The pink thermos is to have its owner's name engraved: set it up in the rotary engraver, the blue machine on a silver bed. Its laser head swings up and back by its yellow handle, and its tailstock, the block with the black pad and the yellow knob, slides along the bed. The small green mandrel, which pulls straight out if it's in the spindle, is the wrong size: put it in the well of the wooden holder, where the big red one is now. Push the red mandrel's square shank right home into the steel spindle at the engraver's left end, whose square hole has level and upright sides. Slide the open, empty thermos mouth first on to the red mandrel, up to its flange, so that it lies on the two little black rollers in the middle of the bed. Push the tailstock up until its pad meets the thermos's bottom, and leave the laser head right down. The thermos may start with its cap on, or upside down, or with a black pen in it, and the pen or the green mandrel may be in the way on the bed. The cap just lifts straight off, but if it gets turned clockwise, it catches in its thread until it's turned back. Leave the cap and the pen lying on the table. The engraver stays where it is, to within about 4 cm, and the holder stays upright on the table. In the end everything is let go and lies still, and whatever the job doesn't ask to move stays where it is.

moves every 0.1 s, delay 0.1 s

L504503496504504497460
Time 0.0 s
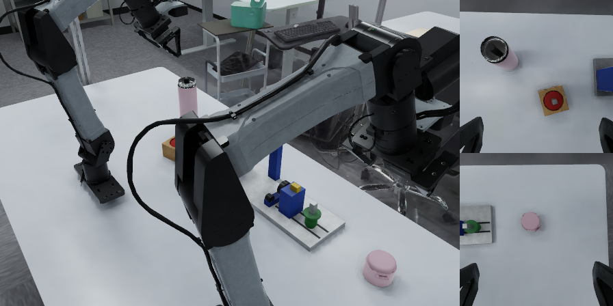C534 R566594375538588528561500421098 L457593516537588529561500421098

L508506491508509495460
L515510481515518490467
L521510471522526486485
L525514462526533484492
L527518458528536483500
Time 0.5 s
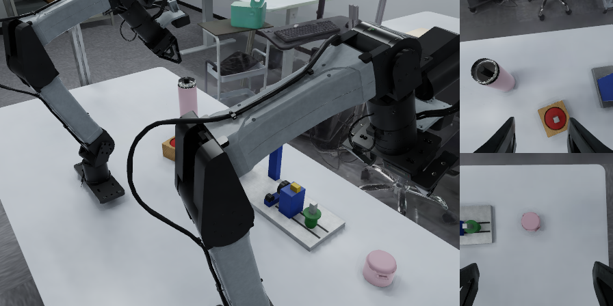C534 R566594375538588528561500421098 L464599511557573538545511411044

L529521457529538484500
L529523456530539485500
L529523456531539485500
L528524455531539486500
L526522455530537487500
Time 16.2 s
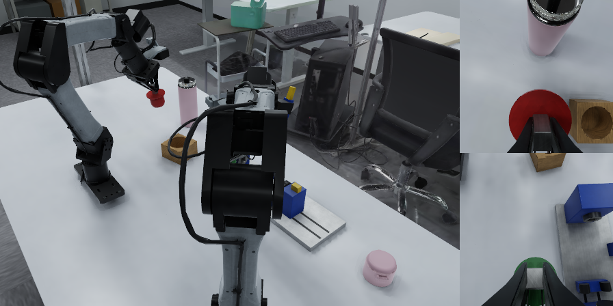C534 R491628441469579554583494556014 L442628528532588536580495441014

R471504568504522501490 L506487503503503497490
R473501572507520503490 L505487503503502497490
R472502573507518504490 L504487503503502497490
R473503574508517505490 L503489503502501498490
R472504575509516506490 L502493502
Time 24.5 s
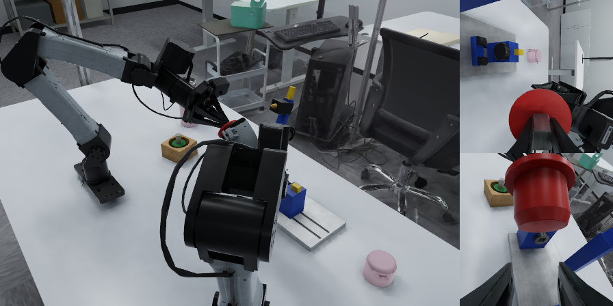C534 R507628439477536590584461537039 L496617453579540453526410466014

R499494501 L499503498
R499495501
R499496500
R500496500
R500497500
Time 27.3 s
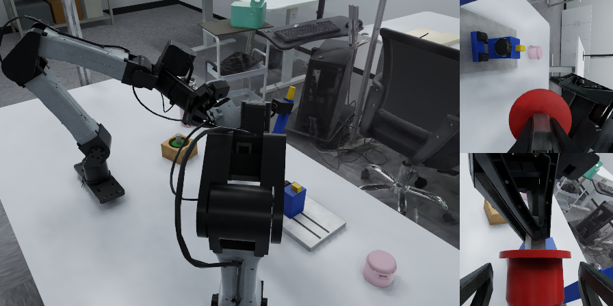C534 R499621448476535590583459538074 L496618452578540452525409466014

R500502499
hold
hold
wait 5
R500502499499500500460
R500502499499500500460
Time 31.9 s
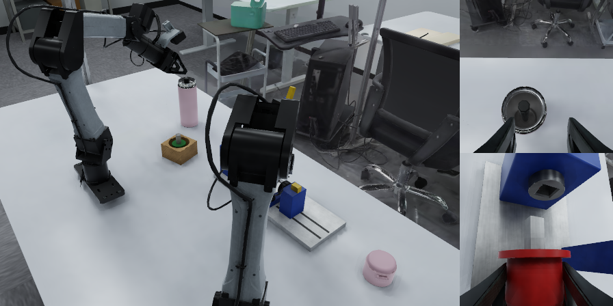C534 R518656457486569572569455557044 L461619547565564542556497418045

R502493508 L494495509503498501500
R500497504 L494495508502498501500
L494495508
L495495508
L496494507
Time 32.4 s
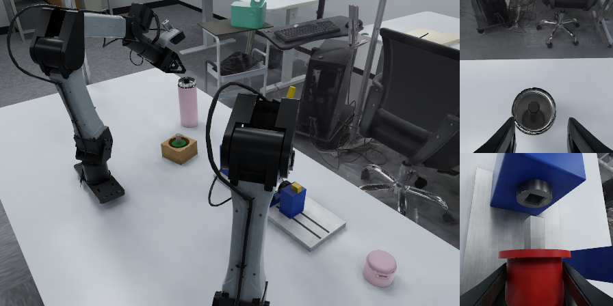C534 R518655459486567573568453556044 L460620548564564543557499418045

L498494504
L499496502
L499498501
hold
hold
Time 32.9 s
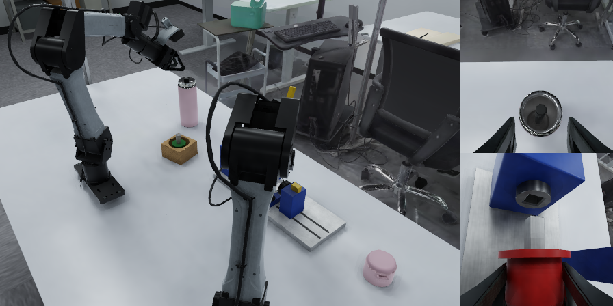C534 R518655459487567573568453556044 L459618550563563545558500418045

hold
hold
hold
hold
R498500501 L503504501500500500480
R497500503 L506509502500500500480
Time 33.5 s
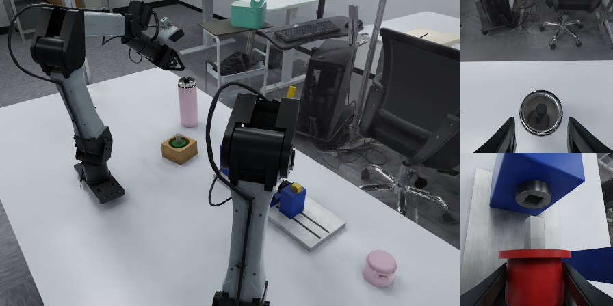C534 R518655459486567573568453556044 L459618550563564544558500418035

R495500505 L510516505500500500490
R493500507500500501490 L512523506
R494501506 L514531503
R496501505 L514536499495500500500
R500501503 L511533496495500500500
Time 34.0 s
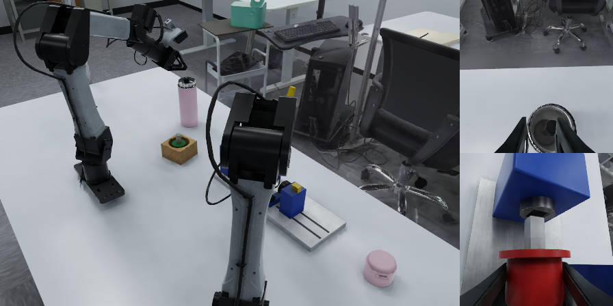C534 R515655461484567573566453558044 L462622555563561547558503419026

R502500502499503501490 L509530494495500500500
R503500501499503501490 L507524493496500501500
R502500500499503501490 L505521492496500501500
R502502499499503501490 L504518491496500500500
R502502498499503501490 L503516491496500500500
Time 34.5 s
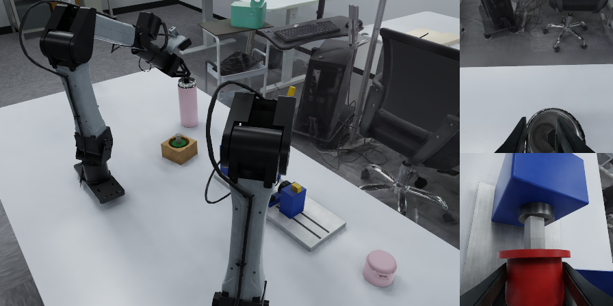C534 R515654462484567573567453558044 L464627556563562547558503419026

R502502498499503501490 L503515491496500500500
R502502498 L504515491496501500500
R502502498 L504515491496501500500
R501502498 L504515491496501500500
R500501498 L503511492497500500500
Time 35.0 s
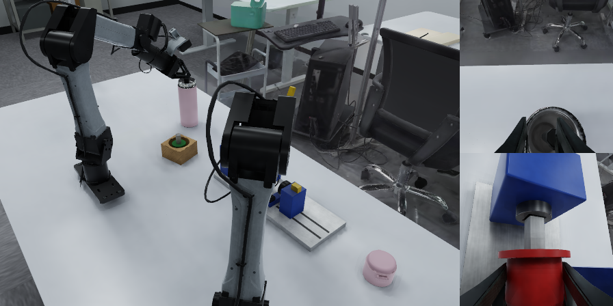C534 R515654462485567573568454556044 L464628556563562547558502419026

R500502498 L501511493496500501500
R500501498 L499511494496500502500
R500501498 L498510495497500502500
R500501498 L497509496498500502500
R500502498 L497509497
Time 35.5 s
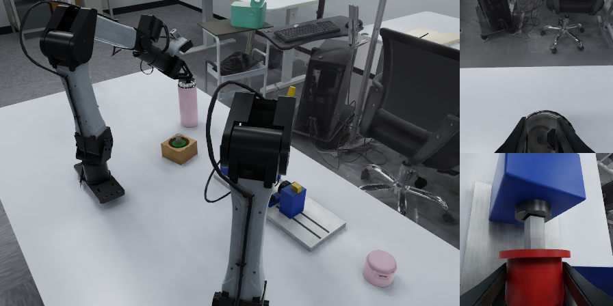C534 R515654462486567573569454556044 L466628554565560545557500418026

R500502498 L497508499498499502500
R500501498 L497509499498499502500
L497507500
L497508500
L497508500
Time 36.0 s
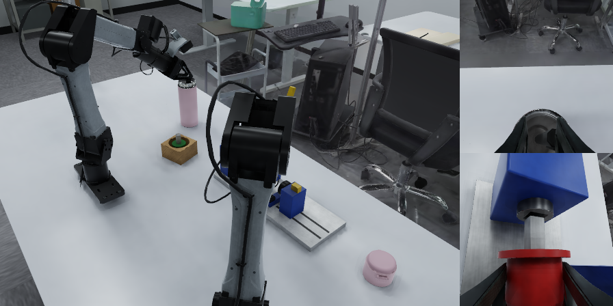C534 R515655462486567573569454556044 L466628554566560545557500418026

L497508500499499502500
L497508500499499502500
L497508500498499503500
L497508500498499503500
L497507501499499502500
L497507502499498502500
L497507501499498502500
R499498502 L497504501499499502500
R498497503 L496500501499499502500
R495496506499499500490 L495494501
R493495509 L495489500
R493493512 L495486502
R495491516 L495483504
R498493513 L496483506504499501500
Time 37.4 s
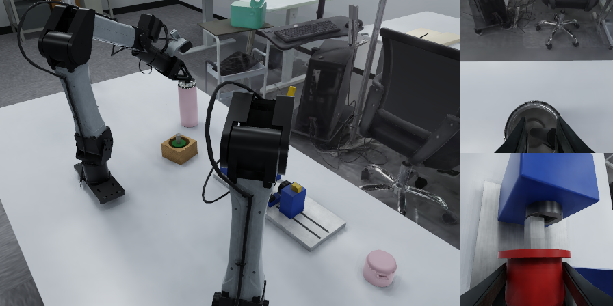C534 R514655461485569571568455558044 L465628552565564542556497418026

R497494513 L497483508505499500500
R497494512 L497483509505499500500
R496494512 L497483509505499500500
R496494512 L498483509505499500500
R496494512 L498483509505499499500
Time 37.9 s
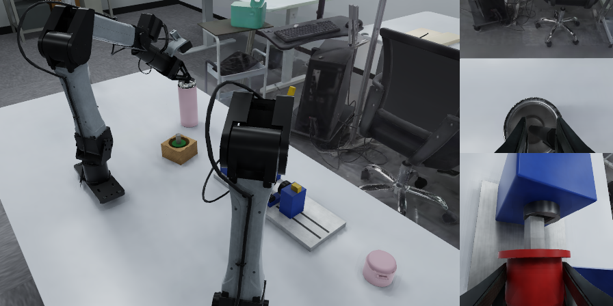C534 R514655462486569571568455558044 L464628551564565541557497418026

R495494511 L499484508505499499500
R494493509503499501490 L501485506505500498500
R495496504 L501486505504500498500
R497496501 L502487504504501497500
R497496501 L502487503503501497500
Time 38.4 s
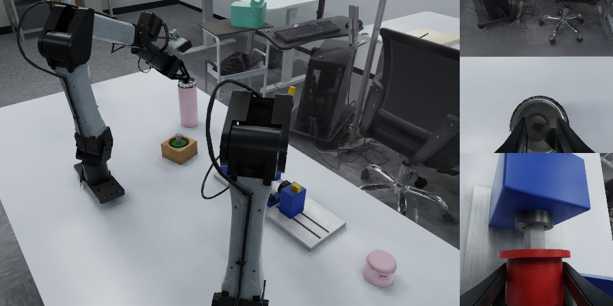C534 R514655464487569571569454557044 L464627552562566543558499419026

R497497501 L503489502502501497500
R498497501 L503491501502501498500
R498497501 L503494499
R498497501 L502496499
R498497501 L502496499
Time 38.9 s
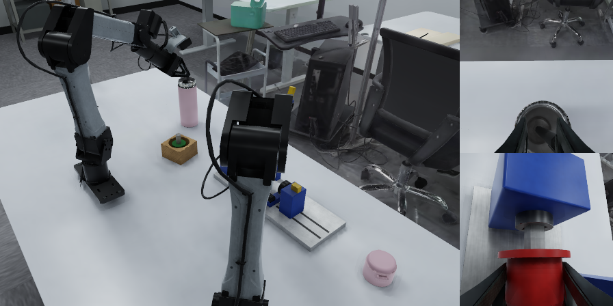C534 R514655464487569571569454557044 L464626553562565544558500418026

R498497500 L502496499
R498497500 L501497499
R498497500 L501497500
R498497500
R498498500
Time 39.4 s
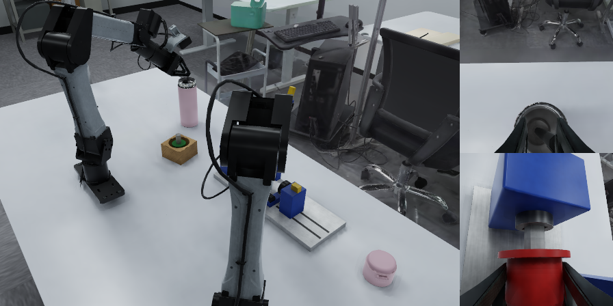C534 R514655464487569571569454557044 L464625553563564544558500418026

R498498500
R498498500
R497498503 L500500498501494499512
R495499505 L499499496502489498512
R493499509 L497503490501478497506
R490500512 L495514483498469498500
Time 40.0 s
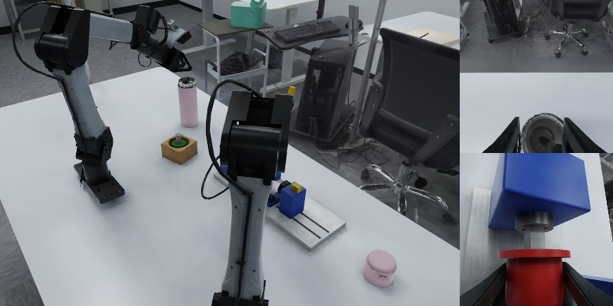C534 R514655465486568572568454557044 L465619554563558552562503421037

R490499513 L491520482497461497500
R490499514500499500490 L486520486498455497500
R492499511 L481519489499452497500
R493499509 L478518492500450497500
R495499507 L475516495501456498500
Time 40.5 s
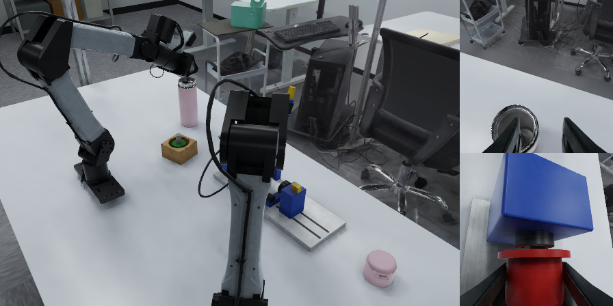C534 R511655468485567572568453557044 L469618545539551577589499455037

R496499506 L474515497501462499500
R496499505 L476518500500473502500
R496499505 L482517501500483503500
R497499505 L486515501499489504500
R498499504 L491516499498494505500
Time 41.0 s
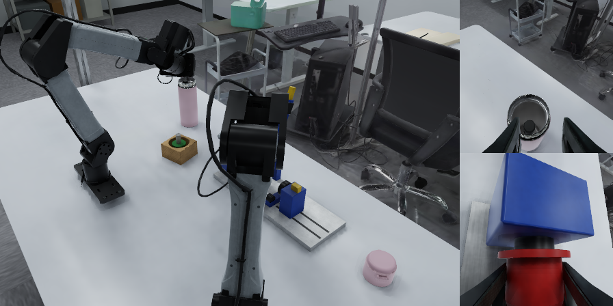C534 R511655468485568572568454557044 L464618545518547586598496482037

R498499504 L493516498498496505500
R498499504 L495516498498497505500
R498499503 L495515497498498505500
R498499503 L496514497498498504500
R498499503 L497511498498499503500
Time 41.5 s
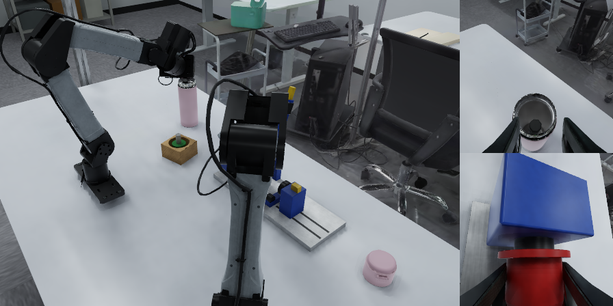C534 R511655468485568572568454557044 L463620545514548587599498486037

R498499503 L498507499
R498499503 L499503499
R498499503
R498499503
R498499503
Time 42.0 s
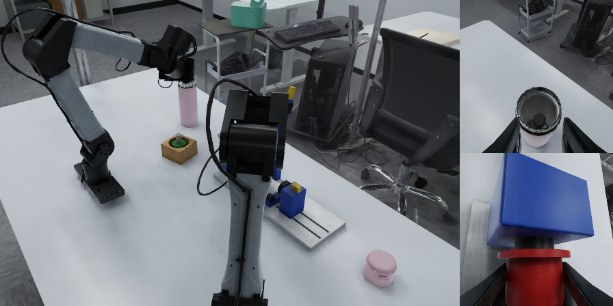C534 R511655468485568572568454557044 L462622544512549586599500486037

R498499503
R498499503501500500524
R498499503501500500524
R499500503501500500520
R505509496497502499500
R518519489494506498500
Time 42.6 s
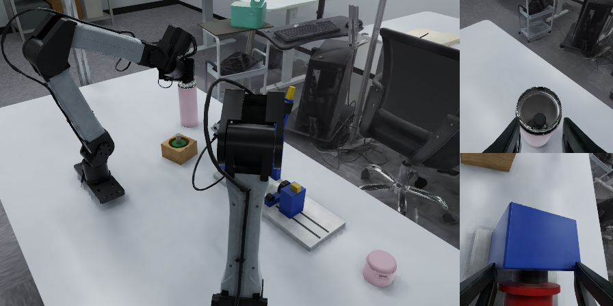C534 R505650472480563575566452558067 L462622544512549586599500486037

R518519489494506498500
R517515483493506498500 L500502503
R518509477494505498500 L501505505
R518496468494508500500 L501510510
R517476462497510501500 L502513515
R519465455496520505500 L501516516
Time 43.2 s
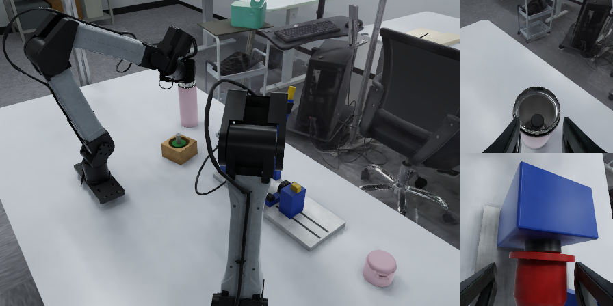C534 R509652463483570570569458559067 L463624546513549586599499486037

R523462452494530508500 L500516515
R528467451491542512500 L500513511
R532472452489550514500 L500511508
R536479457488556515500 L500508506
R537481463489559516500 L499506505
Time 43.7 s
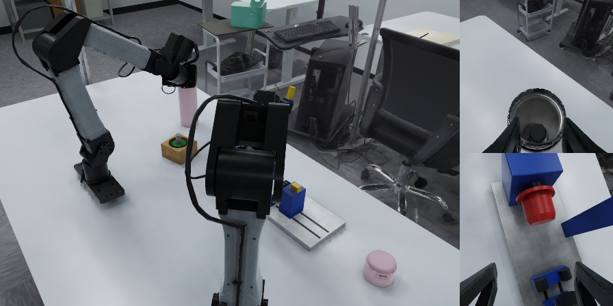C534 R514641444499579561592476532067 L464629549512550586599499486037

R540478476492561514500 L498504505
R542475484494562513500 L498503505
R543482491494561513500 L498503505
R542494494492560513500 L498503505
R537507498492553511500 L498503505
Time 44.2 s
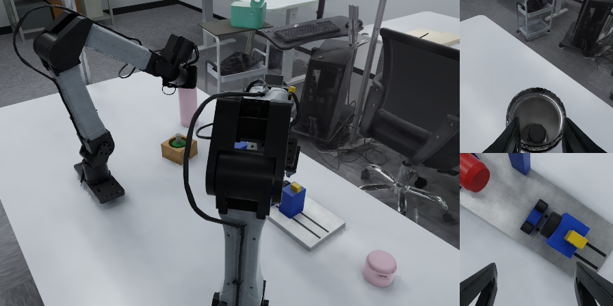C534 R527637432516594530591498459067 L464629549513549586599499486037

R534512502494546509500 L499502503
R527518505497533505500 L500502501
R522522505499522502500 L500502501
R516519504500513499500 L500502501
R513516504500507498500 L500502500
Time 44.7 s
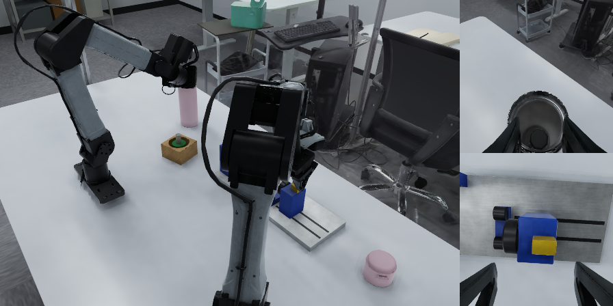C534 R535645434516597518567502426067 L463629550513549586599499486037

R510511499499504498500
R509509496498503498500
R508507495498502498500
R507507495498502498500
R507507495498501498500
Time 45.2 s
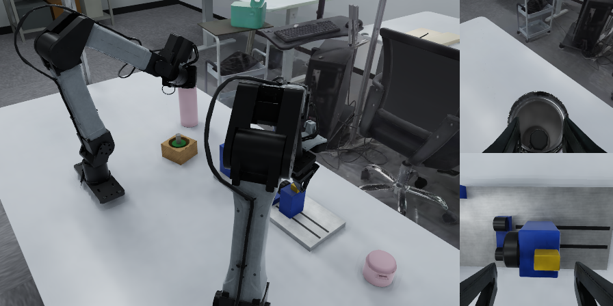C534 R536646435517597518566503425067 L463629550513549586599499486037

R507507495498501498500
R506506494497501498500
R504504496
R503502498
R501501498
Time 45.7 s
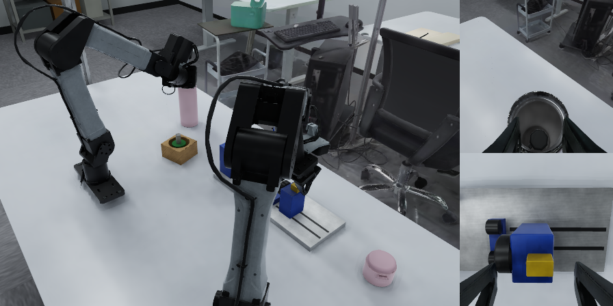C534 R537647434518597516565501424067 L463629550513549586599499486037

hold
hold
hold
hold
R500500500500500500460 L500501500500500500463
R500500500500500500460 L500501500500500500463
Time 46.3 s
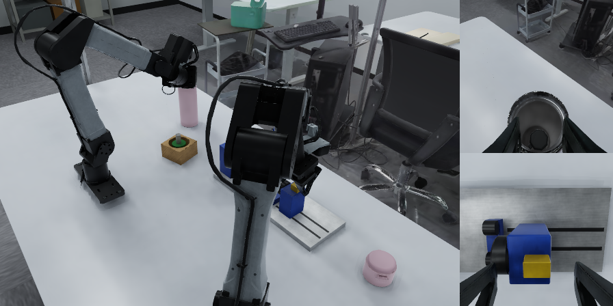C534 R538647434519597516564500424046 L463630550512549586599500487014

R500500500500500500460 L501500499500501500486
R500500500500500500472 L501500499500501500486
R498500501501500501479 L501500499500501500486
R498500501501500501479
R498500501501500501479
R502500497 L501496501
R506500493 L501493502
R515500483 L502482504
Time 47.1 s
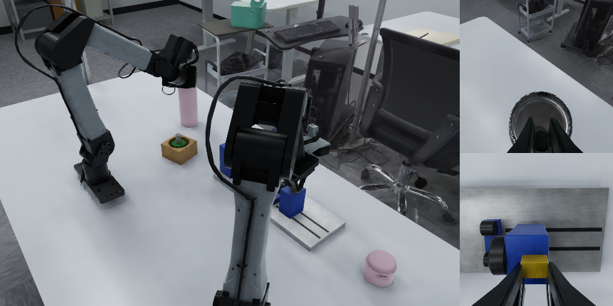C534 R538648433519597516564500423022 L463630550512549586599500487014

R523501475 L503471506
R528501470499500500490 L504453507
R529501470 L503437507504500497490
R528501472 L504417507508499494490
R527501473 L502404505510498493490
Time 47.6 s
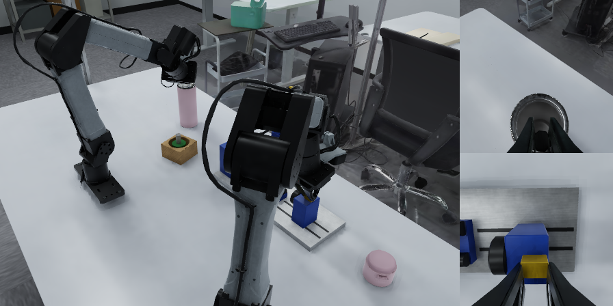C534 R547648423519597515564500423022 L463624550510558581599505484014

R522501480 L500396503511498492490
R517502486 L499394501511498492490
R512502492 L498406500511498492490
R509502496 L497419500510497493490
R507502498 L497444500508497494490
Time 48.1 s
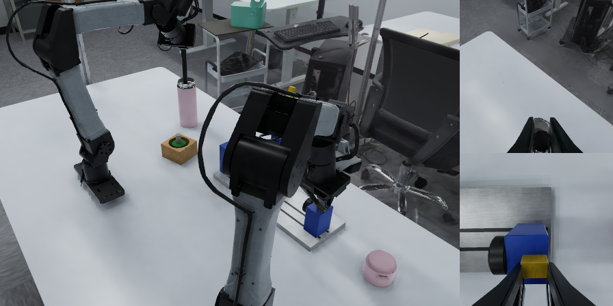C534 R551647418518597515564500423022 L463596550512556582599503484014

R507501498 L498460502508497495490
R507502498 L498473502507498496490
R507502498 L498476501507498497490
R507502498 L497475501507498497490
R507502498 L497475501506498497490
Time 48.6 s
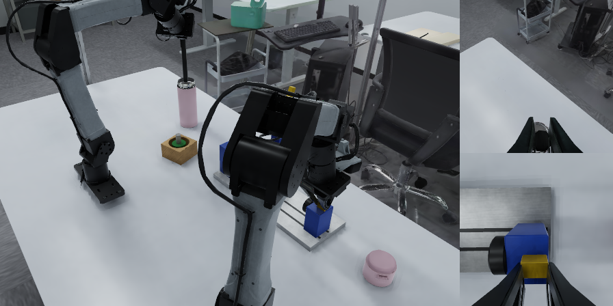C534 R551647418518597515564500423022 L463592550512554583599502484014

R507502498 L498476500506498497490
R507502498 L498481500505498497490
R507502498 L499490499503499499490
R507501498 L499492498
R507502498 L500493498
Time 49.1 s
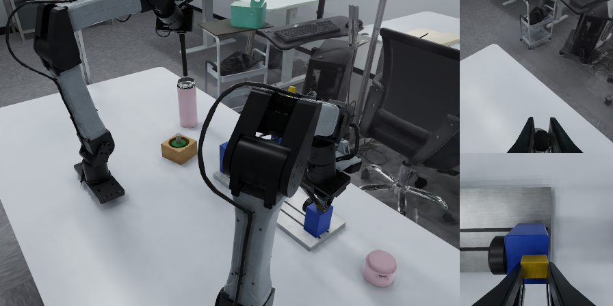C534 R551647418518597515564500423022 L463588550511551585599501487014

R507502498 L500494499
R507501498 L500497499
R507502498
R507502498
R507502498
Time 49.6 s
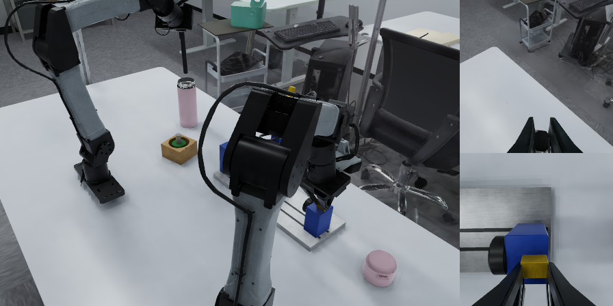C534 R551647418518597515564500423022 L463586550512549586599500487014

R507501498
R507502498 L494502496497504504490
R507502498 L488502493495508509490
R507502498 L477504487491517518490
R507502498 L469504484488523524490
R507501498 L462509481485530531490
R507502498 L463512480483536534490
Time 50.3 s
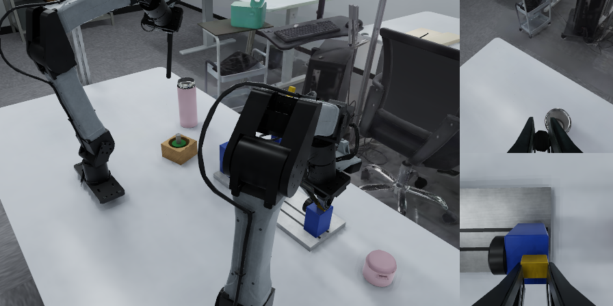C534 R551647418518597515564500423022 L451587544512564576593519469014

R507502498 L465522484482540537490
R507502498 L467529487481543537490
R507502498 L469542494480544538490
R507501498 L471552501479544538490
R507502498 L472564507478543538490
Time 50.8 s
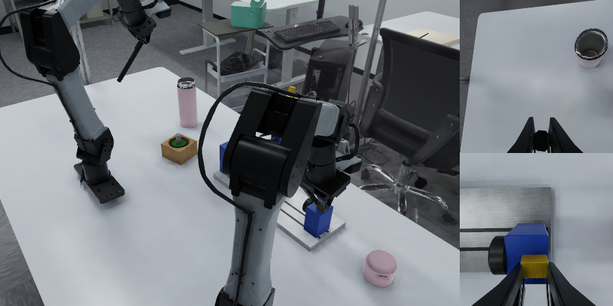C534 R551647418518597515564500423022 L434596540504584554554544428014

R507502498 L470575508476541539490
R507501498 L470584511476538538490
R507501498 L470584515478535537490
R507502498 L469584516478532535490
R507502498 L468584516478530534490
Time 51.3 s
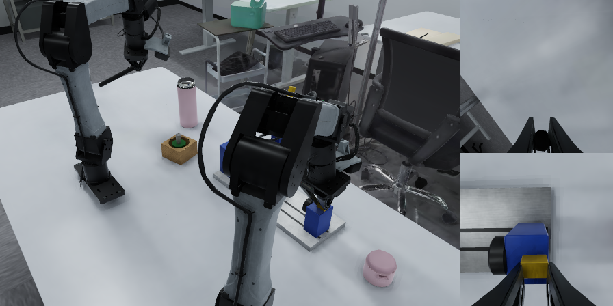C534 R551647418518597515564500423022 L426624547484592536497536407014

R507501498 L468584515479527532490
R507502498 L468583512479525531490
R507502498 L471578507481521527490
R507501498 L473574503483517524490
R507502498 L477563496485512517490
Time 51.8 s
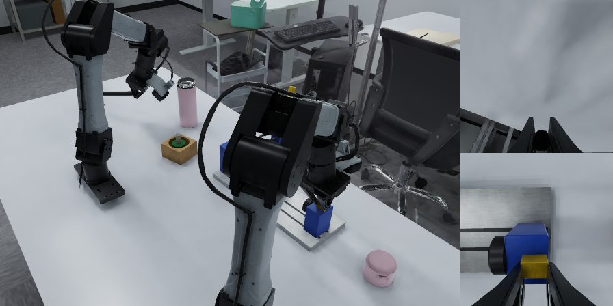C534 R551647418518597515564500423022 L420650557465588531463518409014

R507501498 L480555490487507513490
R507502498 L483542487489504508490
R507502498 L486535486491501506490
R507501498 L487528485491500504490
R507502498 L488525485492499503490
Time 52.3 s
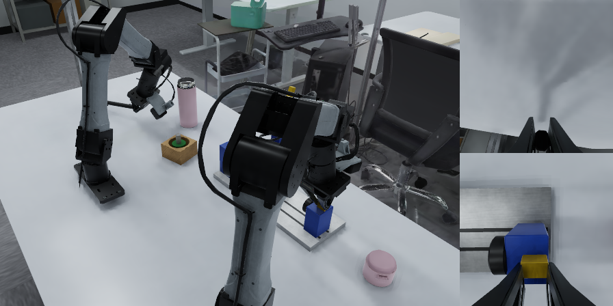C534 R551647418518597515564500423022 L417663559458586530453508412014

R507502498 L488522485492499503490
R507502498 L488521485492499503490
R507502498 L488520485492499503490
R507502498 L488520485492499503490
R507501498 L489519485492499502490
R507502498 L489520485492499502490
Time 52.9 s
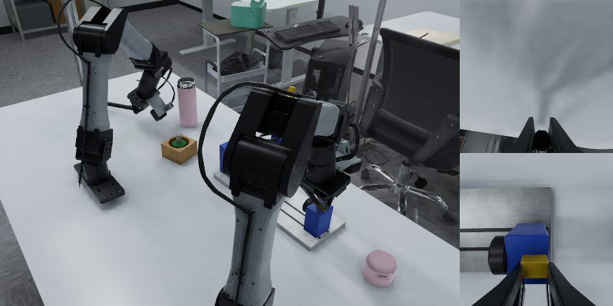C534 R551647418518597515564500423022 L417665559458586529453507412014

R507502498 L491516488493499502490
R507502498 L495509492496500501490
R507502498 L498503496
R507502498 L499501498
R507502498
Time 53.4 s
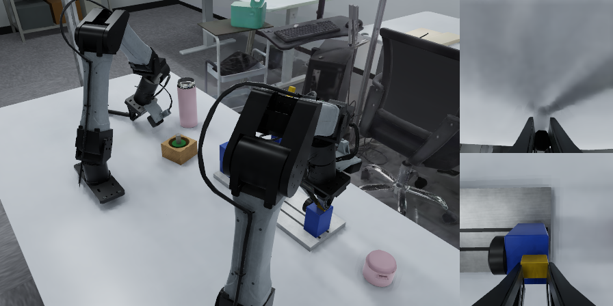C534 R551647418518597515564500423022 L414669556455586524453501412014

R507502498
R507502498
R507501498
R507502498 L501500499500500499540
R507502498 L501500499500500499540
R507502498 L501499500500500499540
R507502498 L501498501501500500517
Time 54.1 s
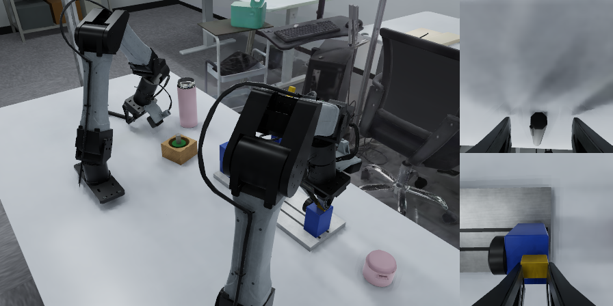C534 R551647418518597515564500423022 L414669555456586524453500412056

R507502498 L501498502501500500510
R507502498 L501498501
R507501498 L501498501
R507502498 L501498501
R507502498 L501498501
R507502498 L503491500
R507502498 L504483499
R507501498 L508470498501499497500
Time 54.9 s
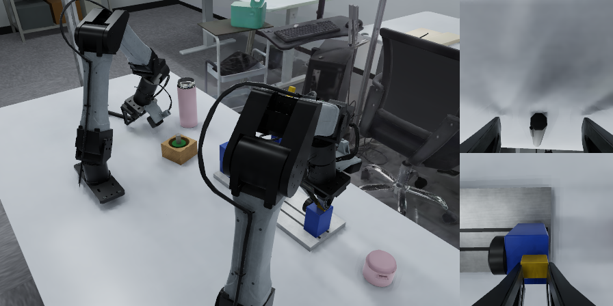C534 R551647418518597515564500423022 L414669555456587523453499412069

R507502498 L513458499503498494500
R507502498 L522452500506496485500
R507502498 L527453498507494477500
R507502498 L531462491505490466500
R507502498 L533470487503488457500
